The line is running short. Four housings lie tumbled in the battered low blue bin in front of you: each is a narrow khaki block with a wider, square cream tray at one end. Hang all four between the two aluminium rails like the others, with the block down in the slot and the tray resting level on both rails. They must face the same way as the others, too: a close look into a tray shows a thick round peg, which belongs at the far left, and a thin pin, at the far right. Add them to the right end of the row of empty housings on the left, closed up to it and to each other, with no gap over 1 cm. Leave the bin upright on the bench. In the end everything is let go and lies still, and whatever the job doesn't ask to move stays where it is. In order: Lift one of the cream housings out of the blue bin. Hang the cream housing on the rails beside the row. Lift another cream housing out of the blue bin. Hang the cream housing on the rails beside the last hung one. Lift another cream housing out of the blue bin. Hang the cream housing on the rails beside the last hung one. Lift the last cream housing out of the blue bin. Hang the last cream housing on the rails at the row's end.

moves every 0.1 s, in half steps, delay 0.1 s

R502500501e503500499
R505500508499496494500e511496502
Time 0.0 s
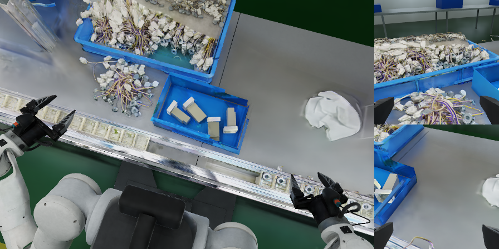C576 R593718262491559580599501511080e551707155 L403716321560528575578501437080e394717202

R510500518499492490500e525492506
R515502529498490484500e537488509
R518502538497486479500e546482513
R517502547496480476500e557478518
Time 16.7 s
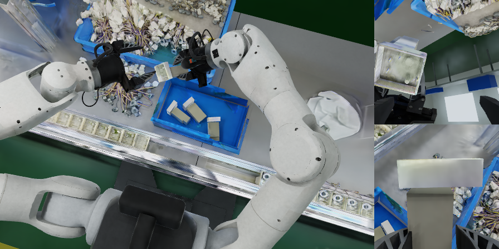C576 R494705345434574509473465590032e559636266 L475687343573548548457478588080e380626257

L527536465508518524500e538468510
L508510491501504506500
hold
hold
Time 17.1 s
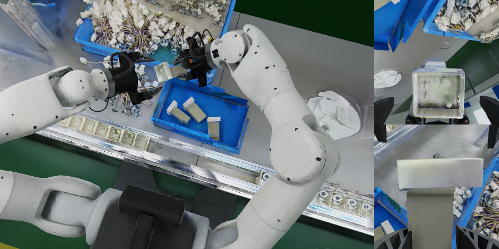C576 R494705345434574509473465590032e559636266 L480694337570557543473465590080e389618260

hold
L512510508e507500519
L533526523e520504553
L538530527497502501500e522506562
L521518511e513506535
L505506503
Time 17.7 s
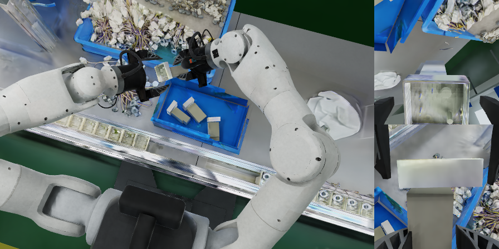C576 R494705345434574509473465590032e559636266 L485697341570557542474466590080e391619267

hold
hold
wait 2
L500498500500500500460
L500500500500500500460
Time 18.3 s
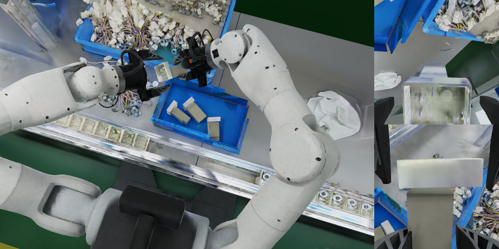C576 R494705345434574509473465590032e559636266 L486698341570558542474466590073e392619268

L500500500500500500473
L500500500500500500488
L500500500500500500488
L500500500500500500488
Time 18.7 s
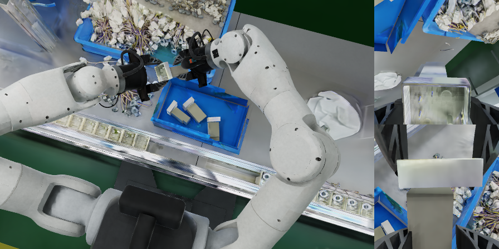C576 R494705345434574509473465590032e559636266 L486698341570558542474466590051e392619268

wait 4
R500500500500500500514
R500500500500500500514
R500500500500500500510
hold
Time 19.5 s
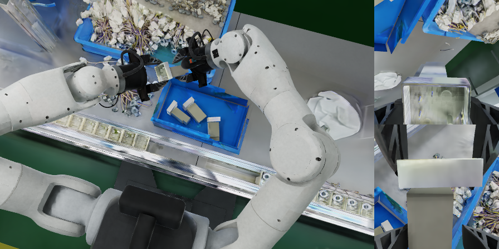C576 R494705345434574509473465590044e559636266 L486698341570558542474466590051e392619268

hold
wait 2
R529466495500500500536
R559434493500500500536
R575410498503502502522
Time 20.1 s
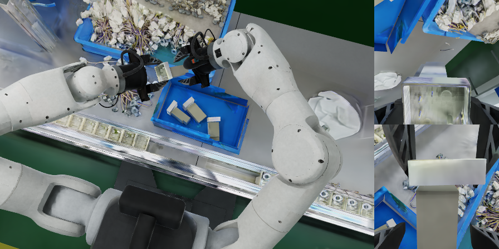C576 R497702344434575508472466590066e560635265 L486698341570558542474466590051e392619268

R576410497503502502505
R546444499
R514478504
hold
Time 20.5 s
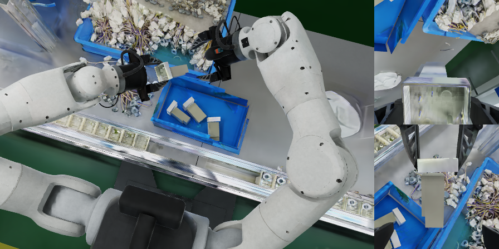C576 R509689343434574509473465590079e564632259 L486698341570558542474466590051e392619268

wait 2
L502506494498502503490e506496502
L506522480494510517490e526484505
L508542458487520532490e552470507
L508558436481526545490e576460511
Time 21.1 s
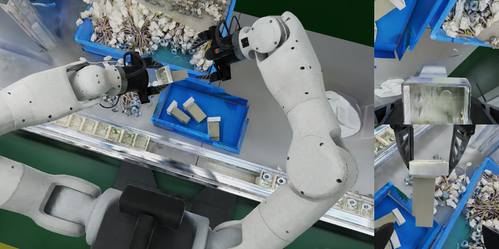C576 R508689343433574509473465590079e564632259 L486702337567565536481468593051e396617268

L503570418474530555490e596458514
L499572402468534560490e613462516
L491568392464532563490e621472516
L484558388464528563490e621482511
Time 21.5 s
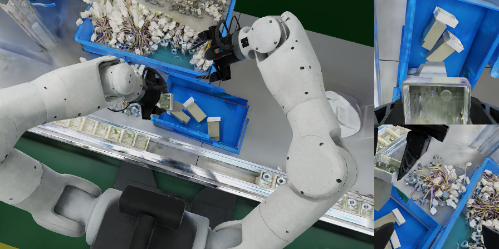C576 R508689343433574509473465590079e564632259 L485716319539592507512488598051e416609271

L482544391466524557490e613492509
L484530402471520548490e599502504
L488520423478514538490e577506502
L494512453486508522490e547506501
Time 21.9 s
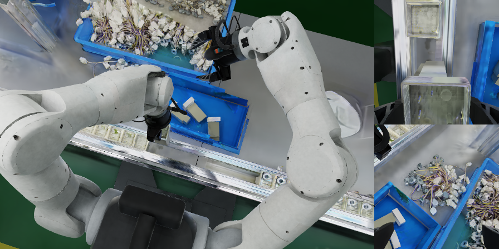C576 R508689343433574509473465590079e564632259 L481724297500598481527519595051e437607272

L498506484496502507490e518502502
hold
hold
hold
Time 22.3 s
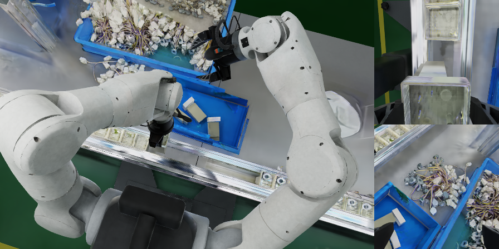C576 R508689343433574509473465590079e564632259 L481725293493597477527524593051e442608272

hold
L500506500
L500514500
L499520497499502502490
L499522497
L500516500
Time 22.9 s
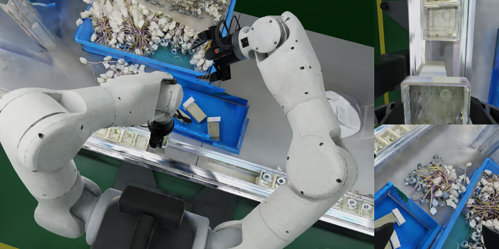C576 R508689343433574509473465590079e564632259 L481728293493597477528524593051e443609274

L500512500
L500512500
L500512500
L500512500
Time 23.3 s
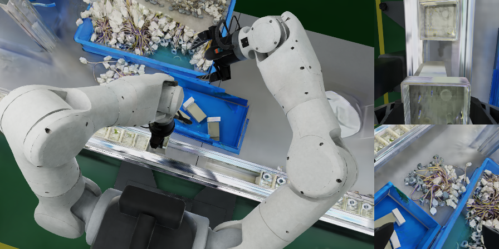C576 R508689343433574509473465590079e564632259 L481730293493597477528524593051e444610275

L499510502
L500508504
L498506506
L500506504501500498490
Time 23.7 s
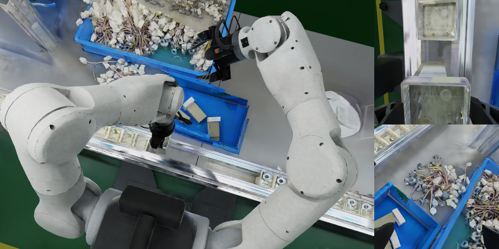C576 R508689343433574509473465590079e564632259 L481732293493597477528524593051e445610276

L497508501507500497490
L497508493511500498490
L496504488515500495490
L495502485519502493490
